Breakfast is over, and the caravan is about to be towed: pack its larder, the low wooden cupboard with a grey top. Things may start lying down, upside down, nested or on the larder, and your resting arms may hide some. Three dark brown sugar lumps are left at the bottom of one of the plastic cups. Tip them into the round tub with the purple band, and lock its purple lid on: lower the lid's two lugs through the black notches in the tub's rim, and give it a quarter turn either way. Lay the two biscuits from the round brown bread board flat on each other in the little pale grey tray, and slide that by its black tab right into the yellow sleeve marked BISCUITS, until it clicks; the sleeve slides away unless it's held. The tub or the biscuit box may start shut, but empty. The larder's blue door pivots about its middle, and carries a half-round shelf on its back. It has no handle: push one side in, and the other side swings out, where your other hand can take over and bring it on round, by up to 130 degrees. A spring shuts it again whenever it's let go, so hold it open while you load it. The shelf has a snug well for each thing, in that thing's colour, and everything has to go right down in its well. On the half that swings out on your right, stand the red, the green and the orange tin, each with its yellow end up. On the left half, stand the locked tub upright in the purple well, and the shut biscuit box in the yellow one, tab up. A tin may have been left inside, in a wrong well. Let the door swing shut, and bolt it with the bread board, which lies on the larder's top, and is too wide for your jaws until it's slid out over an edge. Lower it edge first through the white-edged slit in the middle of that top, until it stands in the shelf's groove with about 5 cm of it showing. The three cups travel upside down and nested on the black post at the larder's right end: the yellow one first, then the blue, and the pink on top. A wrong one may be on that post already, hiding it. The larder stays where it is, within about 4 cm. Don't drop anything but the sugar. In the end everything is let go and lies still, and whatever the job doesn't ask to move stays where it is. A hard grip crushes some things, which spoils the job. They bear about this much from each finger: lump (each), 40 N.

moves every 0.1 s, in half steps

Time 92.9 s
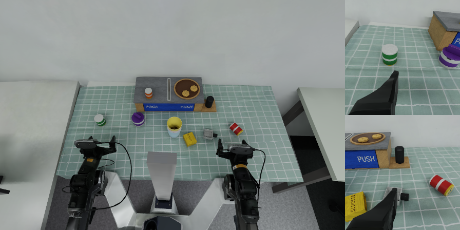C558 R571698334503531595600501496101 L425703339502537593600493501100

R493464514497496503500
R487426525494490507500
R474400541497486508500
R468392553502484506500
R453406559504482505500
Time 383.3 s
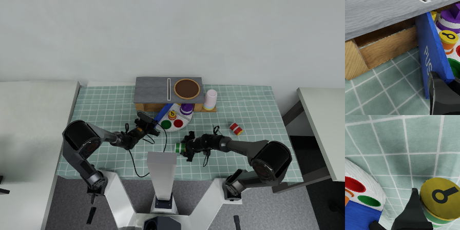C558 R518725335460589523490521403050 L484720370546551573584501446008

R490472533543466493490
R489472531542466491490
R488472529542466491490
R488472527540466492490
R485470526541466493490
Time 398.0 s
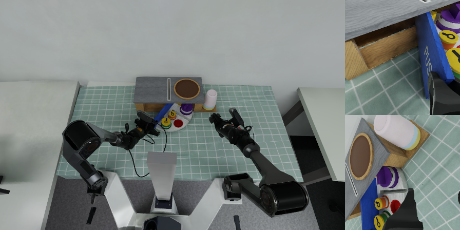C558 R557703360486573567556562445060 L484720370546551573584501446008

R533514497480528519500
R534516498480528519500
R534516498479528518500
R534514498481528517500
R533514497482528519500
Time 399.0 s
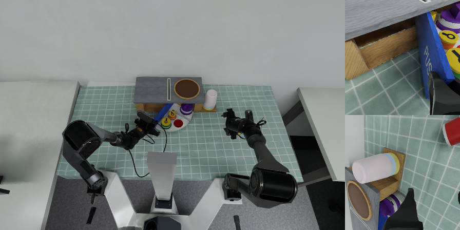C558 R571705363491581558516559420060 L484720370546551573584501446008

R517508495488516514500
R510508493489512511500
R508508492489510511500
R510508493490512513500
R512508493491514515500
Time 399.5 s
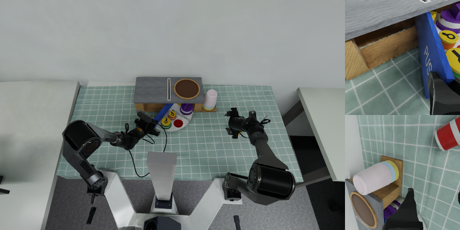C558 R575706363491583556504556417060 L484720370546551573584501446008

R513508494491514515500
R506506493491510510500
R499506494492504508500
R496506491493502505500
R496508491494500502500
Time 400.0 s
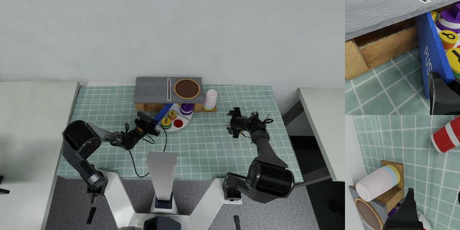C558 R576706363491583555497555417060 L484720370546551573584501446008

R496508491494500502500
R496508491
R496506491
R498506494
R500504496
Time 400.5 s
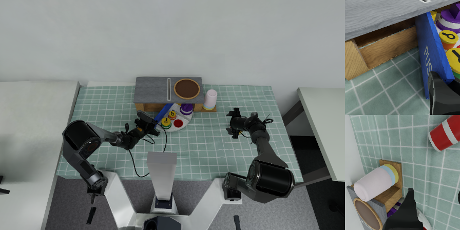C558 R576706363489584554496553416060 L484720370546551573584501446008

hold
hold
R513502501497510508500
R525502502496518515500
R530500504493524520500
R531498506494528522500
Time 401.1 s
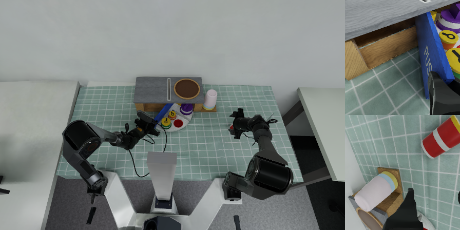C558 R580708362489585551485549414060 L484720370546551573584501446008

R529498507495528524500
R528502505495528524500
R528504503494528527500
R528504503494528527500
R527506502494528527500
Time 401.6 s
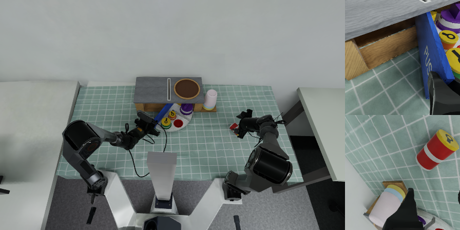C558 R588710362485586549461540417060 L484720370546551573584501446008

R526506500494528527500
R523508499494528527500
R523510499494526527500
R523512497495526528500
R522514495495526528500
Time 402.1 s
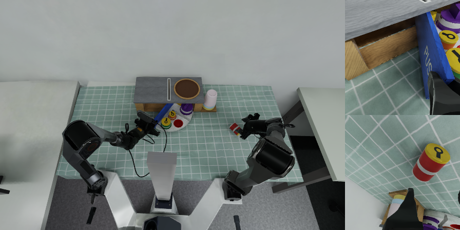C558 R593713360479586546440526424060 L484720370546551573584501446008

R519514494495526528500
R517516495495526528500
R510508498497518519500
R508506499499516518500
R508506499499516518500
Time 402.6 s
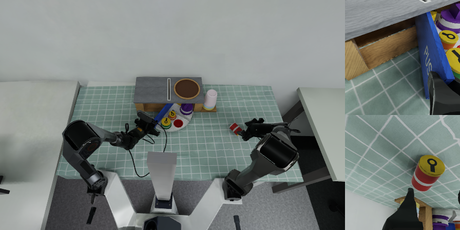C558 R597717358473585546428514432060 L484720370546551573584501446008

R508508499497516519500
R504504500499512513500
R504504500499512513500
R506504499500514515500
R506506498499516518500
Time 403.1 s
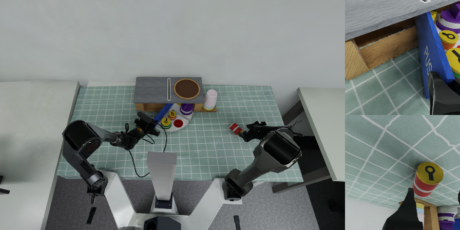C558 R599719356470584546421505439060 L484720370546551573584501446008

R504504498500514515500
R501502502500510511500
R497498503501506508500
R495498504501504506500
R495496504502504506500
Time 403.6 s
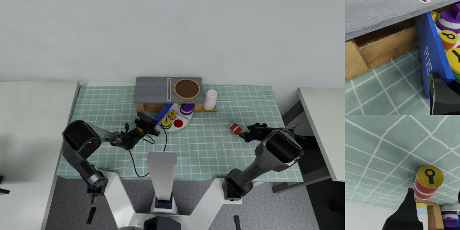C558 R599720356468583547419501442060 L484720370546551573584501446008

R497496503
R497496503
hold
hold
hold
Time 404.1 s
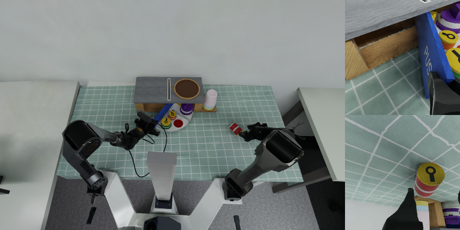C558 R599720356468581548418501443060 L484720370546551573584501446008

hold
R492518508
R486534517501498502500
R487532516
R492532517
R494530516
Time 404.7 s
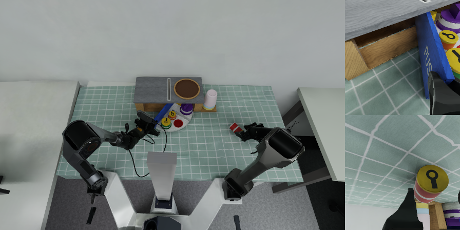C558 R596724359465580548418498443060 L484720370546551573584501446008

R494532516
R497524512
R498520510
R497518508
R497518508
